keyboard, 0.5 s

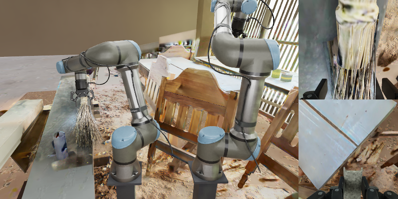R 514 146 1336, -2 94 34, 83 20 -52, 30. L -439 538 1290, 10 94 -32, 96 0 28, 88. Camera 1151, 0 36 93, 100 0 0

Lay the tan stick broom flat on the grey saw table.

R> x30 L> d2 f26 s8 x4
